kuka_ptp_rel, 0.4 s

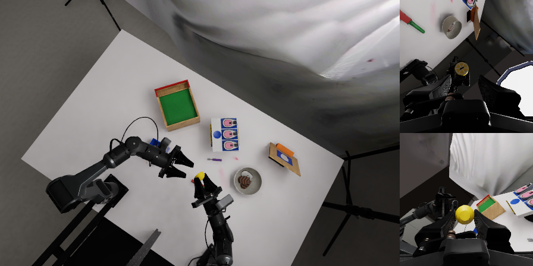R joints 27 77 -24 -31 -57 65, 278 -39 295, 58 81 9, 60 -35 -72, 39. L joints -10 85 -60 -81 59 -32, 277 26 319, 18 -94 -29, 72 -8 69, 59. Camera 276 -30 1187, 16 10 -98, 54 -84 0

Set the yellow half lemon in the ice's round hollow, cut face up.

R: PTP_REL {A1 0.07, A2 -0.02, A3 -0.02, A4 0.08, A5 0.07, A6 -0.06}
R: GRIP(34.7)
L: PTP_REL {A1 -1.21, A2 0.83, A3 -0.35, A4 -0.64, A5 -1.20, A6 0.34}
L: GRIP(59.8)
